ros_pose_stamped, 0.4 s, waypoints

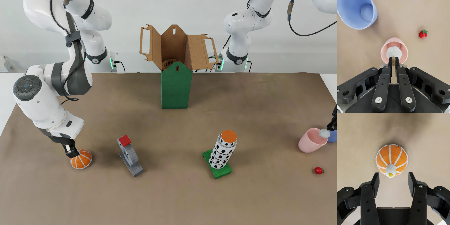R 663 -358 116, -1 1 -100, 89 46 -1, 51. L 611 600 174, -1 -1 -100, 95 -30 -1, 9. Camera 1045 -31 878, -58 3 -81, 2 100 2
right_pose: {position: {x: 0.6632, y: -0.3585, z: 0.1157}, orientation: {x: -0.519, y: -0.855, z: -0.001, w: 0.008}}
right_gripper: {position: 0.0505}
left_pose: {position: {x: 0.6111, y: 0.5997, z: 0.1736}, orientation: {x: 0.806, y: 0.592, z: -0.007, w: 0.000}}
left_gripper: {position: 0.0090}

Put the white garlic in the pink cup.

right_pose: {position: {x: 0.6632, y: -0.3584, z: 0.1157}, orientation: {x: -0.519, y: -0.855, z: 0.000, w: 0.007}}
right_gripper: {position: 0.0498}
left_pose: {position: {x: 0.6107, y: 0.5970, z: 0.1282}, orientation: {x: 0.806, y: 0.592, z: -0.006, w: 0.002}}
left_gripper: {position: 0.0001}
